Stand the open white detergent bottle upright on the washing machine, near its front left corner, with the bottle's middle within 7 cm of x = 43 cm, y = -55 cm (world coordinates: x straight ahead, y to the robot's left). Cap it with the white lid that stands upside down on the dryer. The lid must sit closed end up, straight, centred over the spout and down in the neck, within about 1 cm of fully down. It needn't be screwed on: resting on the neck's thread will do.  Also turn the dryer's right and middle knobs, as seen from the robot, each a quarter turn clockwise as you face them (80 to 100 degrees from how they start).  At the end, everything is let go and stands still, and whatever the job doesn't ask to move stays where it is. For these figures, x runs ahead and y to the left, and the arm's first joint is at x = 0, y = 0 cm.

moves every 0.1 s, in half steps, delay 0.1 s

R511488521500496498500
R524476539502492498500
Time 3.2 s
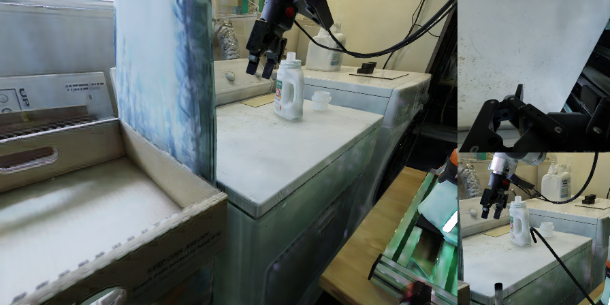C527 R519525393471595492448477418088e636428340

R544452577504484494500
R562432606506478492500
R573414624507474490500
R577408633507472490500
R579414635509466488500
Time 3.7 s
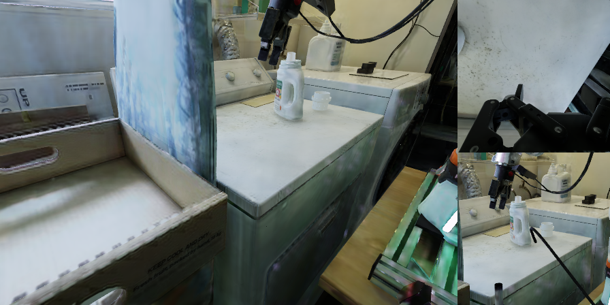C527 R529515411475596492458481411088e636428342

R576426638509462486500
R576448644511452483500
R576468648513442479500
R572484648515438475500
R570492644515436475500
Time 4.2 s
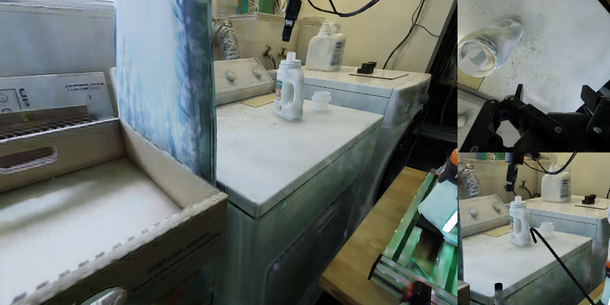C527 R545505436485599494485492402088e633427348

R559494628513442477500
R554492611511450479500
R543490589507460482500
R534488572507468486500
R521488547505478490500
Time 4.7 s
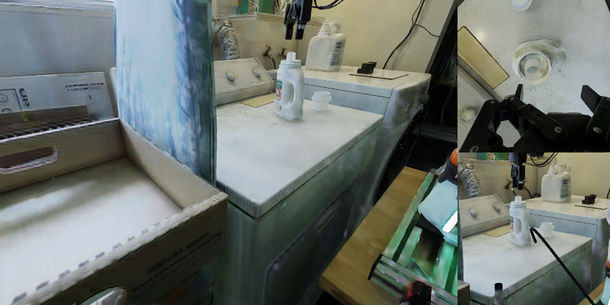C527 R554505455497600499514500401088e626428356

R514488529502488492500
R509490515500492494500
R507490510
R508490508
R508492508
